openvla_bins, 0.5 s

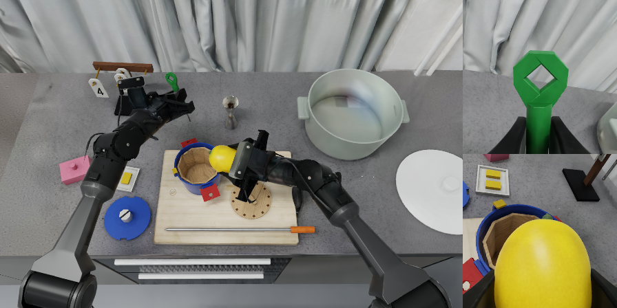R -6 17 768, -73 -11 67, 32 -93 19, 59. L -124 -140 769, 41 -57 71, 87 1 -49, 14. Camera 870, -1 -48 -87

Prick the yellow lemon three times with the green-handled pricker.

101 126 134 87 162 182 121 79 105 155 174 75 119 18
